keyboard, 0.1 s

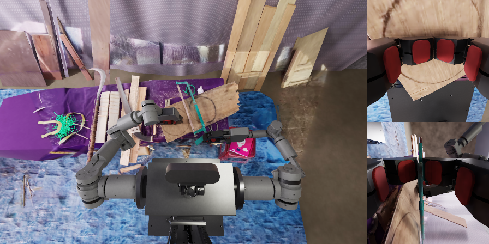R 122 1164 253, -100 3 -6, -4 -100 7, 2. L -63 1246 381, 22 97 9, 98 -22 -3, 1. Camera 1295, 1 96 29, 100 -1 0

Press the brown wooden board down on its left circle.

R> w1 k1 l1 x2 L> d1 f2 x1
